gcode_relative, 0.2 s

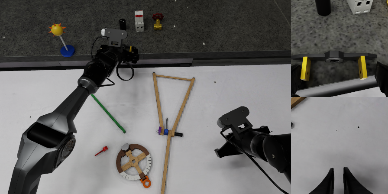R 258 -287 125, 42 2 -91, 36 -92 14, 8. L 631 42 112, 79 -16 -59, -20 -98 0, 90. Camera 91 -23 710, 48 -2 -88, -5 -100 0

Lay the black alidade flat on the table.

T1 G91 G1 X0.0 Y0.0 Z0.0 A0.0 B0.0 C0.0 S7.9
T2 G91 G1 X3.3 Y-0.9 Z-1.8 A0.0 B0.0 C0.0 S90.1
